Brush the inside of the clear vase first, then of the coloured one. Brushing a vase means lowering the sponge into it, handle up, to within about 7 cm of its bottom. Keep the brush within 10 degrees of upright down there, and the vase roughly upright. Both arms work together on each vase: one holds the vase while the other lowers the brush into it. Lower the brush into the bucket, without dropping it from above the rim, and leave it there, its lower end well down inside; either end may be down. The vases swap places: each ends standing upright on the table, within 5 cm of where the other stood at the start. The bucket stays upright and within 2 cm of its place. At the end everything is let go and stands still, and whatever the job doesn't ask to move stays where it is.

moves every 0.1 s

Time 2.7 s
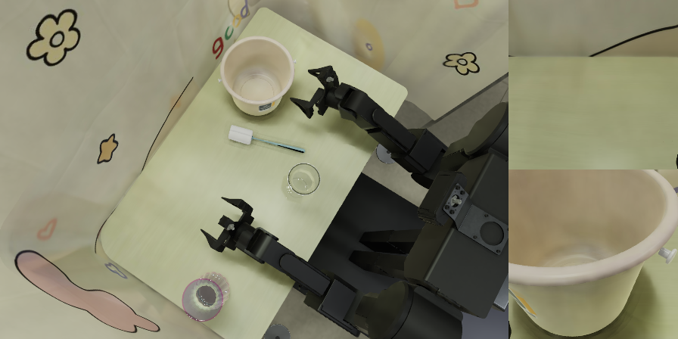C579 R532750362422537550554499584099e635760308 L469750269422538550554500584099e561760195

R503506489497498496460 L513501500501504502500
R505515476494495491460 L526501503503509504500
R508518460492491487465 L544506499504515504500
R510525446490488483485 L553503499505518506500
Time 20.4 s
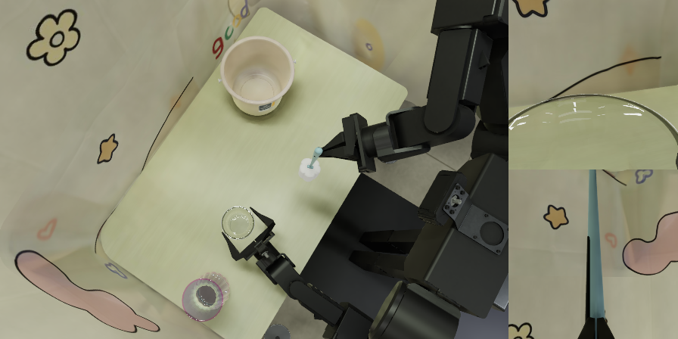C579 R528672291417555491511501401001e590608353 L485752265434499575575501566099e572753175

L501508499
L501508499
L509506489
L518503479
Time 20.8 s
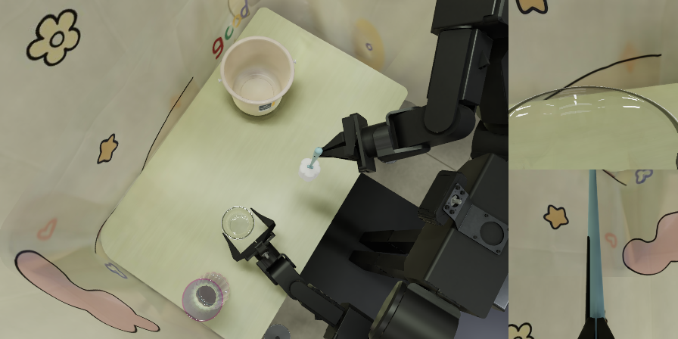C579 R528672291417555491511501401001e590608353 L487754263433500575575500567099e574752173

L527503471
L528497468
L521491460500496501500
L515489452500492501500
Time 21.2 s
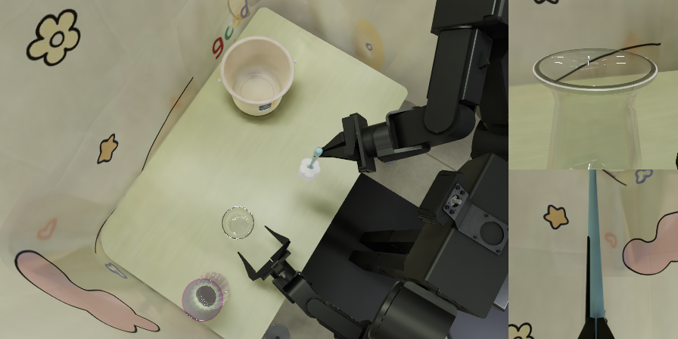C579 R528672291417555491511501401001e590608353 L496755249430501572572499570099e586745164

L502486446500487501500
L491484443499483501500
L483481444500480502500
L482480447501480501500
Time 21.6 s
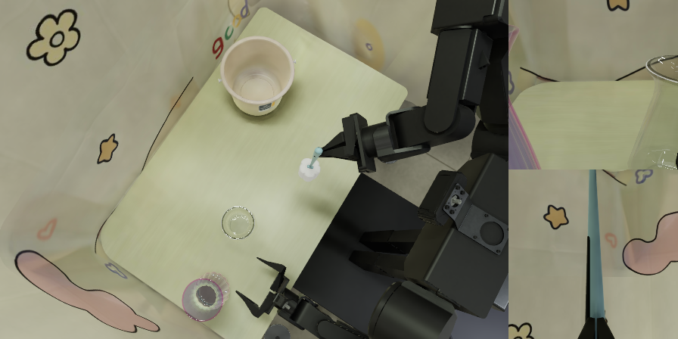C579 R528672291417555491511501401001e590608353 L491750226414501552552501586099e596739159

L484485454501483500500
L485485459500486501500
L490489469500490501500
L493491477500492501500
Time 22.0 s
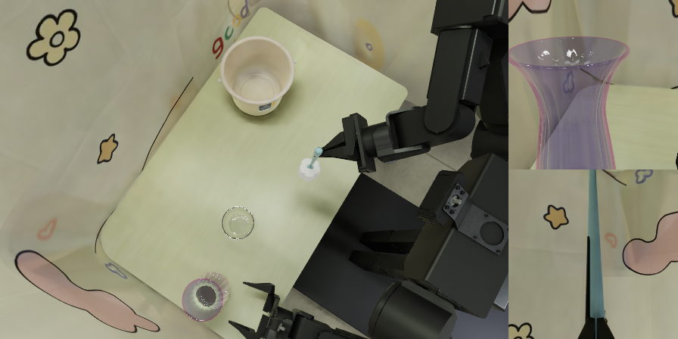C579 R528672291417555491511501401001e590608353 L485747211406501535535501594099e599739161

L497494488501496500500
L500495497
L501496501
L501496501
L501496501
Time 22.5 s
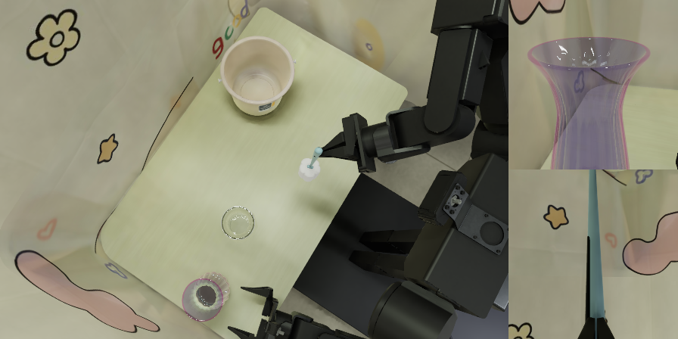C579 R528672291417555491511501401001e590608353 L484746209405501532532501595099e600739161

L501496501
L501497500
hold
hold
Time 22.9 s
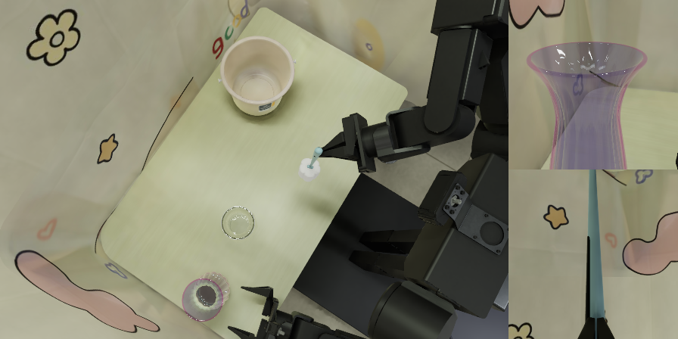C579 R528672291417555491511501401001e590608353 L485745209405500533533500595099e599739161

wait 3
L488505502
L476509505
L464510509
L460510509
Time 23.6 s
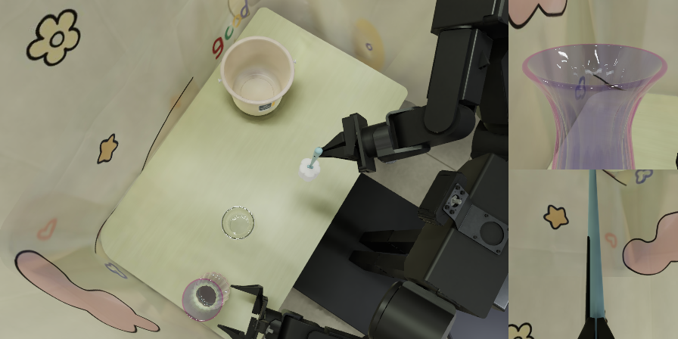C579 R528672291417555491511501401001e590608353 L476746211405499532532500595099e592743163

L465508510
L469507510
L472505509
L474504509
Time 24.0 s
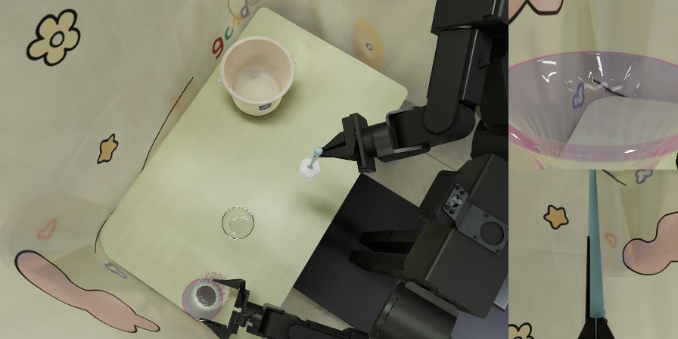C579 R528672291417555491511501401001e590608353 L465747214405499532532499595099e581747165

L483504505
L492504502
L497504501498500500460
L498504501498500500460
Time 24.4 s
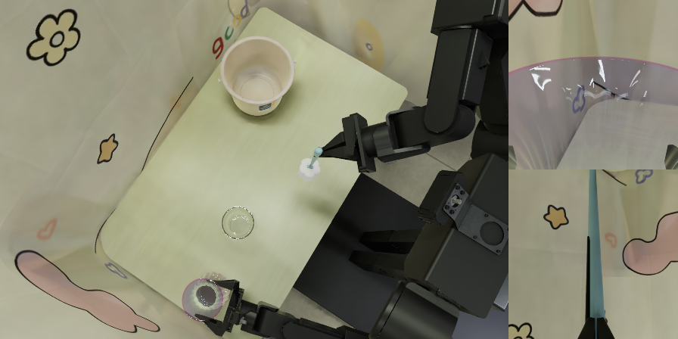C579 R528672291417555491511501401001e590608353 L463748215405499532532499595080e578748166

L498504501499500499460
L497503500499500499460
L498503500499500500460
L498503499500500500460
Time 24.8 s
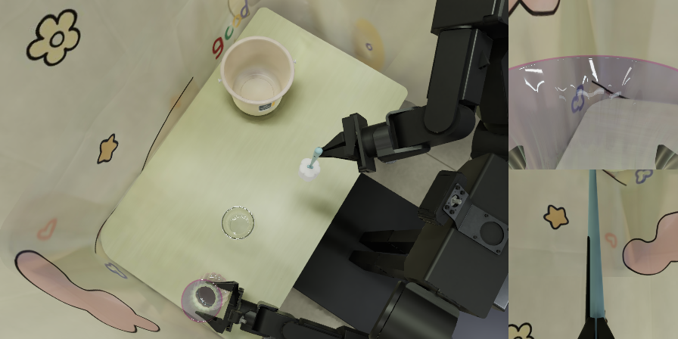C579 R528672291417555491511501401001e590608353 L462748215405499532532500595074e578748166

L502491501500501499490
L507480502500502499490
L519475507500506501490
L530474513501510503490
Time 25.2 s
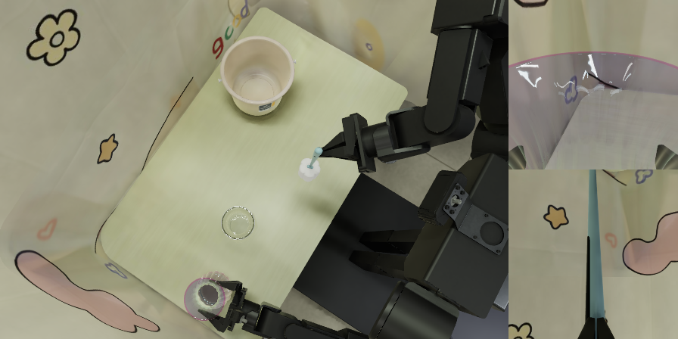C579 R528672291417555491511501401001e590608353 L466748217407506536536500593074e580746164

L541475518501514505490
L547475523502516506490
L551476529502518505490
L553476535503520505490
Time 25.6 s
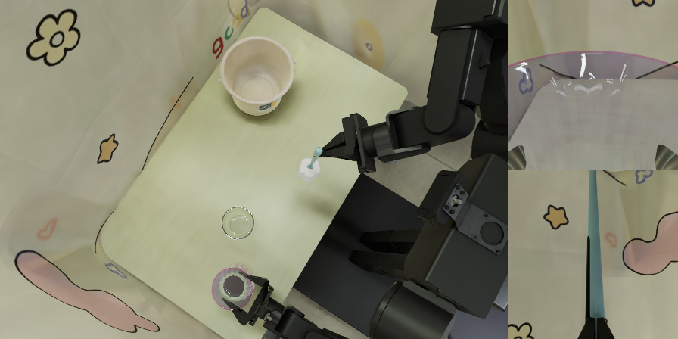C579 R528672291417555491511501401001e590608353 L484748224417506555555500583074e589739156

L551476539503520505490
Re503496497 L550477541503520505490
Re503496497 L547476546504521505490
L545477547504521505490
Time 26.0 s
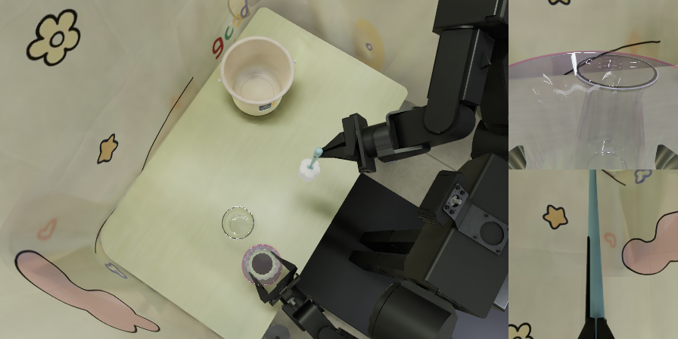C579 R528672291417555491511501401001e590607353 L503748239435507576576498565074e592735153

L540476550504520505490
L539476552504519504490
L534475555505519505490
L532474557506519505490
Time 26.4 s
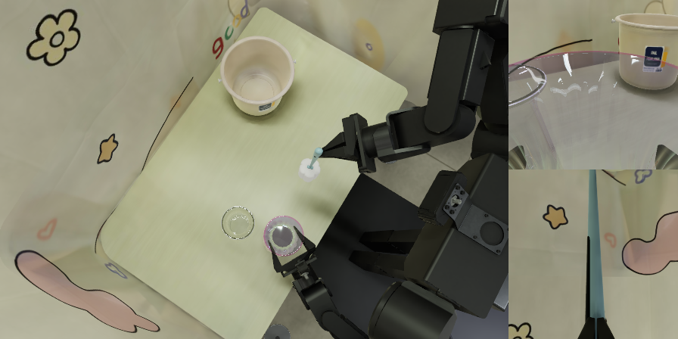C579 R528672291417555491511501401001e590607353 L516747255453507588588498547074e587738154

L527476557506518504490
L524477557506518503490
L521480557506516503490
L519482557506515502490
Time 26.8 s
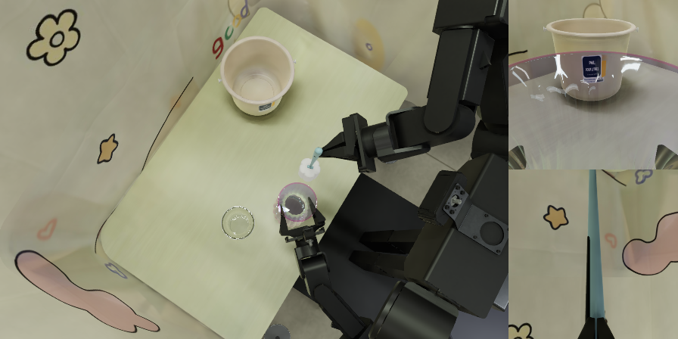C579 R528672291417555491511501401001e590607353 L526746280479506597598499521074e574748165

L516483550505513502490
L512484543505511502490
R500506501 L509492531505508502490
R500513503 L506500523505505502490
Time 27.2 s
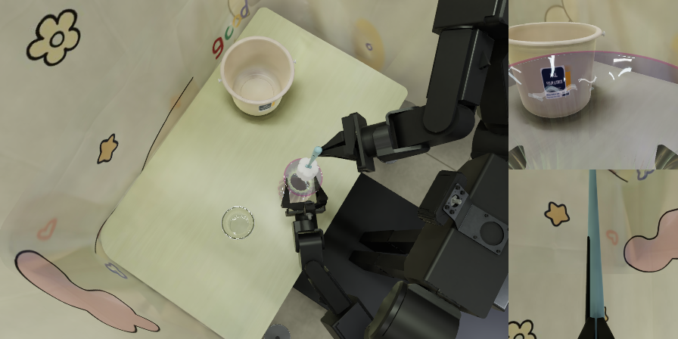C579 R527671292415553492510501401001e590607353 L530748294492505600600499508074e565754177

R502519502 L505497512505503501490
R504522501500499497499 L504491506504502500490
R505517499500498497499 L503490503503501500490
R506512497501498497499 L503490503
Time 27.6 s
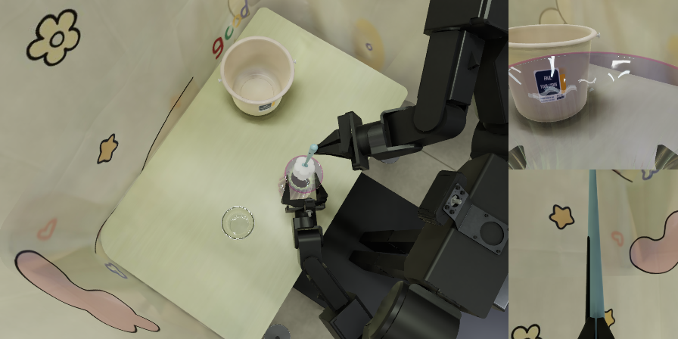C579 R526675293415553493508499400001e588609354 L530748296494503600600500506074e564755178

R505508496501498498499 L503490503
R505507496501497498499 L503490503503500501490
R504507495501497498499 L502492503
R504506496 L502492502
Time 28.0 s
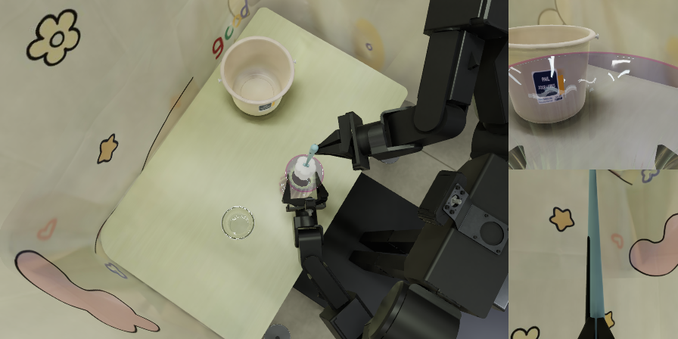C579 R526676293416554493508500400001e588609354 L531748296494503600600499506074e565755179

R504506496 L501493500
R503504497 L500493500
R501502498 L500493500
L500494500
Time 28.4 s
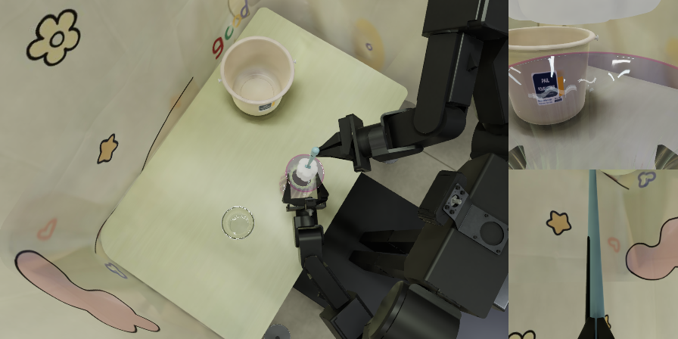C579 R527677292417555492510500400001e587610354 L531747297494502600600499506074e565755179

L500495500
L500497500
hold
hold
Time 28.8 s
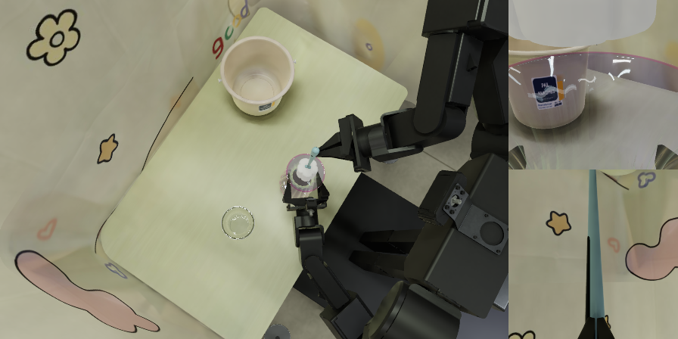C579 R527677292417555492510500400001e586610353 L531746297494501600600500506074e565755179

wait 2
R500508502500503499499 L500505500
R500516504500506498499 L500509500
R499523503500506497499 L500511500
R497521503500506498499 L500511499
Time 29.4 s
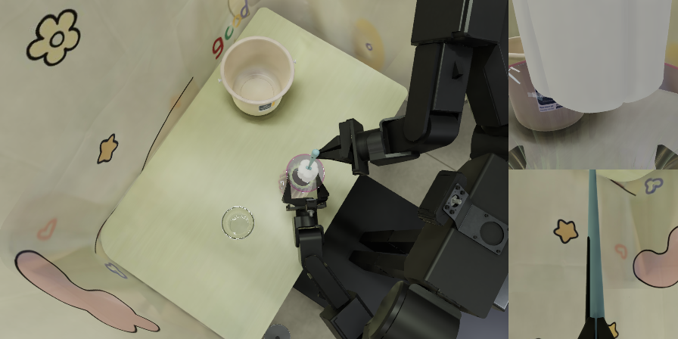C579 R528683293417556496505500400001e580612351 L531747297494500600600501506074e565755179

R497523503500505498499 L500508499
R495524502500503500499 L500507499
R495529503500503499499 L500508499
R497532503500503498499 L500507499
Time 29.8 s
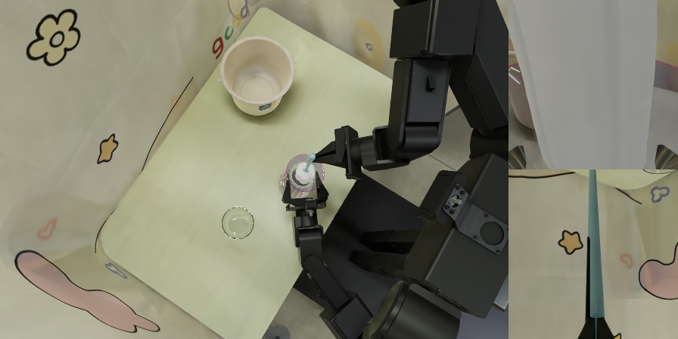C579 R528693293417555498502501400001e570618348 L531747297494500600600500506074e565755179

R498533503500502498499e472530500 L500506499
R498534503500502498499e473534502 L501504499
R498538502499503498499 L501504499
R497540502 L500503500
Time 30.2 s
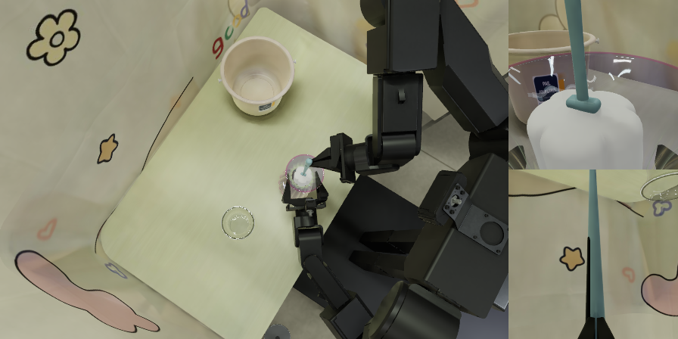C579 R528707293417556499502500400001e560630348 L531748297494501600600500506074e565755179

R497542502 L500502500
R497542504 L500503500
R496542503 L500503500
R496542504501503499499e488555507 L500502500
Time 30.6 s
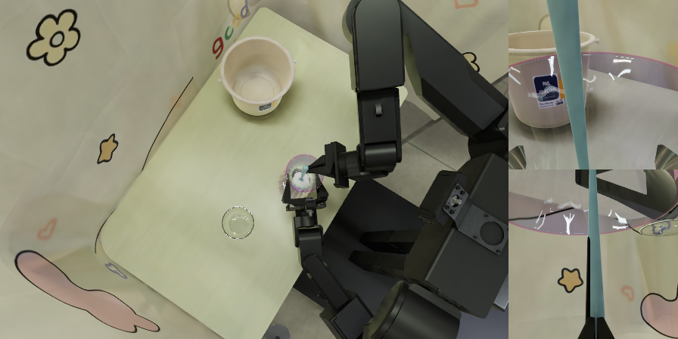C579 R528722293418557498502500400001e552647348 L531748297494500600600500506074e565755179

R496536505501503499499e493552509 L500502500
R496532503499504499499 L500502500
R494515508501504501499 L500502500
R494505508501503501499 L500502500
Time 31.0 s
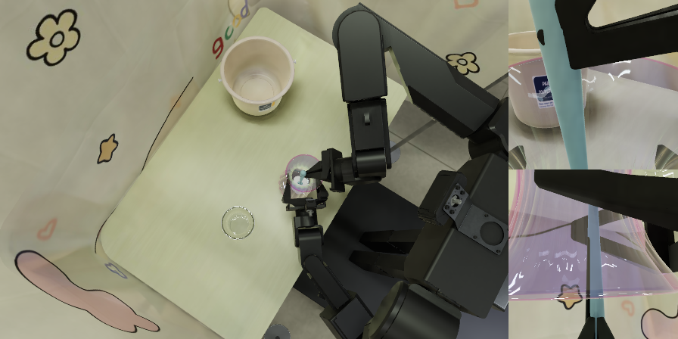C579 R529732292419558498502500400001e549661349 L531748297494500600600500506074e565755179

R494485507
R495470507
R492449506501501503499e515450505
R493440504500500504499
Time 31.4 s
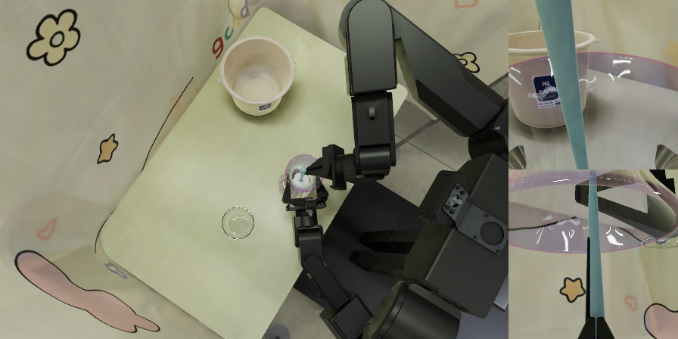C579 R528721292419559500500500400001e553649349 L531748297494500600600500506074e565755179

R495438504500500504499
R497439504500500503499
R497438503500500504499
R497438503500500504499
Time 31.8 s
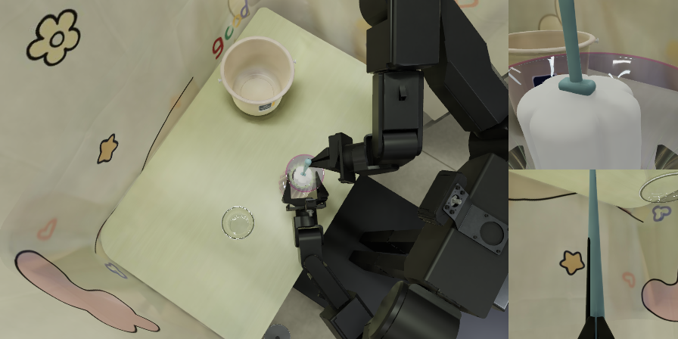C579 R528703293419559499501500400001e562630351 L531748297494501600600500506074e565755179

R497439503499500504499
R495437504499501505499
R485437516498505507499e552466511 L500500500500500500526
R475436526497509509499e553470511 L500500500500500500526
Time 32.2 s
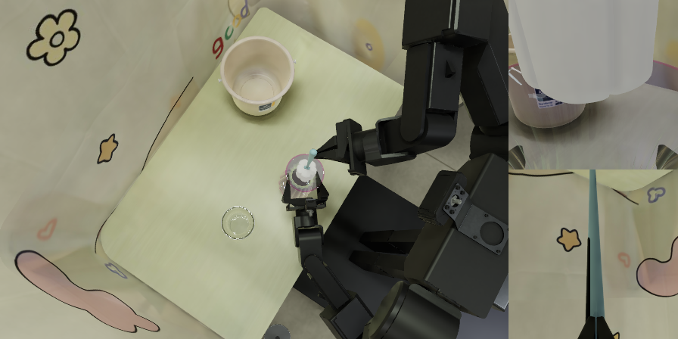C579 R527683293420559497504501400001e578616354 L531748297494501600600500506075e565755179

R468439542499513509499 L500500500500500500524
R465446544499512508499 L499500499500500500506
R464461551499512504499 L500500486
R461469559501512503499e531487501 L501501473
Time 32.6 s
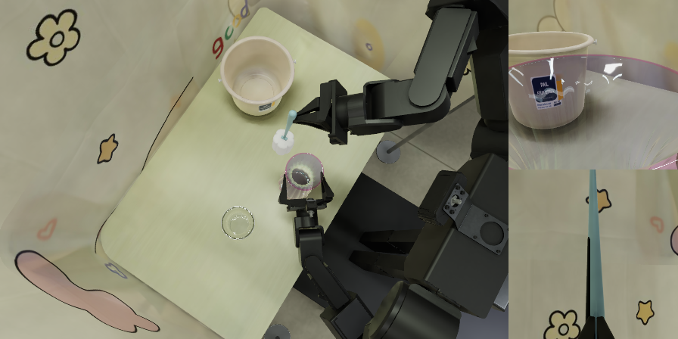C579 R513664309416553507493502400001e594611359 L532748295494500600600500506098e565754177

R461490565502511500499 L503502461
R461504565504508499499 L501501456
R466522563503506495499 L492498453499495501500
R467529561504505495499 L484499450499490500500
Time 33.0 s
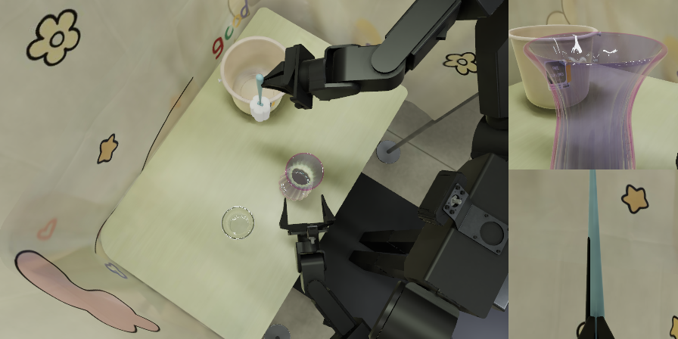C579 R499667327418555512491509401001e596611359 L530749278490501599599499510098e569746162

R470540558503504493499 L471501451500483501500
R473544554503502493499 L462502454500479501500
R477537547504502495499e485531518 L457502457499476500500
R482533541503503495499e488533519 L455503459499475500500
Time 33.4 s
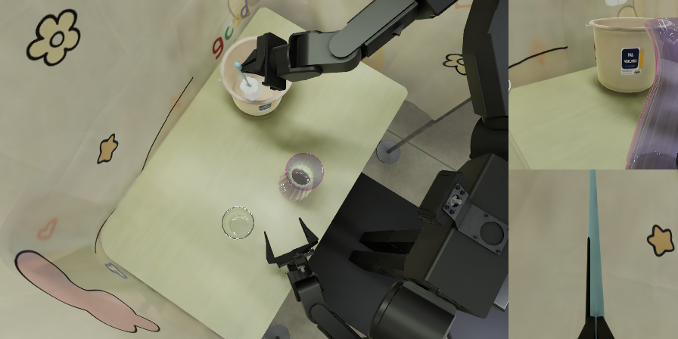C579 R491683342423562515495517402001e589618362 L516750261465502594594501535098e577740154

R487524529499502498499 L462501466501478500500
R489511526501502500499 L466502469501481500500
R493499521501503501499 L474502475501486499500
R496496517501504502499e505513511 L480505479500489499500
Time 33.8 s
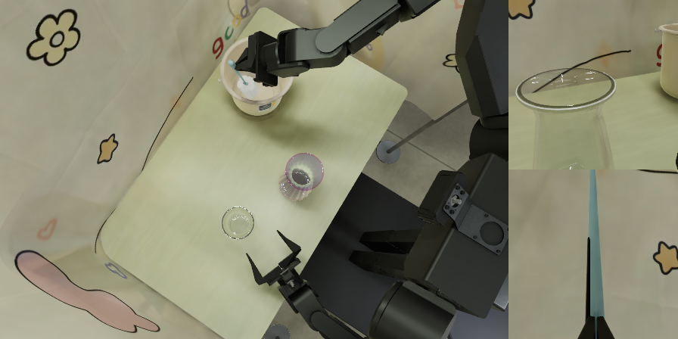C579 R487691347426565514497518402001e586625366 L502749249440500580580501560098e584740156

R498496512501503502499e505513511 L490505488500494499500
R500499508497502501499 L497504494
R500495508 L499504497
R499493510 L499503497
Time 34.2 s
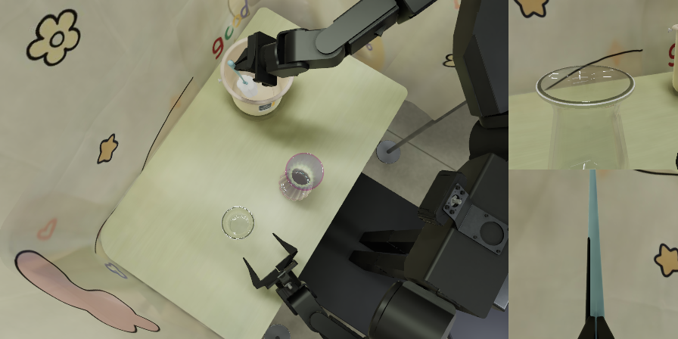C579 R487692348426565514497517402001e586629368 L500750248438500578578501562098e585740156

R499494510 L499503497
R499495507 L500503497
R499497503 L500503498
R499497501 L500502499
